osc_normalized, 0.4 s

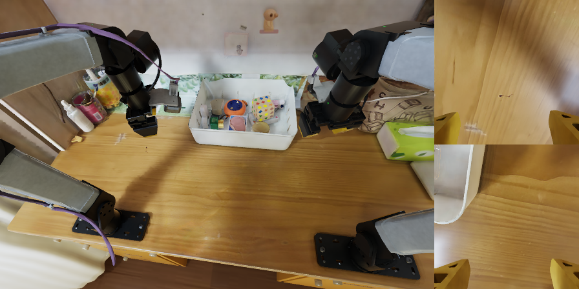R 254 -221 131, 16 -1 -99, 22 -97 5, 60. L 254 231 134, 9 -2 -100, -95 -30 -8, 65. Camera -103 -35 543, 57 14 -81, 13 -99 -8

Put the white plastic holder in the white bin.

[0.000, 0.000, 0.000, 0.000, 0.000, 0.000, -0.29, -0.016, 0.019, 0.000, -0.001, 0.002, 0.014, -0.42]
